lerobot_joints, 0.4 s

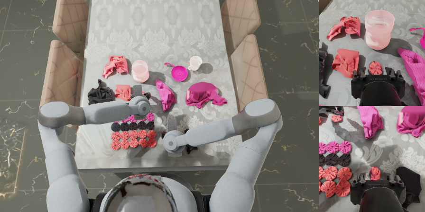R joints 13 58 -94 121 134 15 67, 343 -89 20, 35 0 -94, 0 -100 0, 58. L joints -6 -62 80 -90 -128 -4 -60, 578 73 19, 57 5 -82, 9 -100 0, 66. Camera 56 -40 1236, 34 1 -94, -2 -100 -1
{"right_j1.pos": 13.3, "right_j2.pos": 57.9, "right_j3.pos": -93.7, "right_j4.pos": 121.4, "right_j5.pos": 134.3, "right_j6.pos": 15.2, "right_j7.pos": 67.0, "right_grip.pos": 57, "left_j1.pos": -6.1, "left_j2.pos": -62.2, "left_j3.pos": 80.0, "left_j4.pos": -89.7, "left_j5.pos": -127.9, "left_j6.pos": -4.2, "left_j7.pos": -60.3, "left_grip.pos": 64}

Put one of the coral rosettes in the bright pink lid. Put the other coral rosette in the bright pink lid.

{"right_j1.pos": 12.7, "right_j2.pos": 58.2, "right_j3.pos": -94.0, "right_j4.pos": 120.7, "right_j5.pos": 133.8, "right_j6.pos": 15.4, "right_j7.pos": 66.5, "right_grip.pos": 57, "left_j1.pos": -5.6, "left_j2.pos": -62.5, "left_j3.pos": 80.2, "left_j4.pos": -89.1, "left_j5.pos": -127.6, "left_j6.pos": -4.3, "left_j7.pos": -59.9, "left_grip.pos": 63}
